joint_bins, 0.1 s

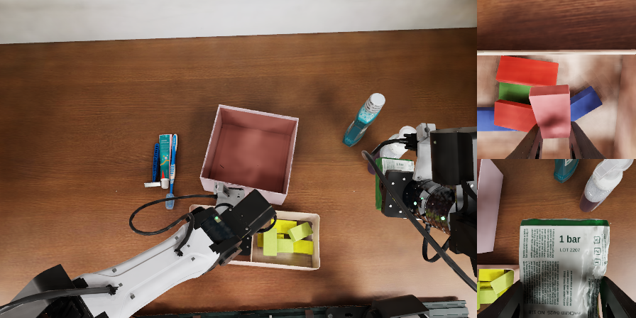R joints 6 57 67 -72 6 11, 222 -245 255, 45 -5 -89, -11 -99 0, 49. L joints -52 90 46 -37 -9 -44, 190 45 44, 21 -3 -98, -12 -99 0, 19. Camera 65 22 794, 37 -1 -93, -4 -100 -1

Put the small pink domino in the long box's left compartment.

137 134 128 132 128 128 96 128 127 130 125 128 128 97
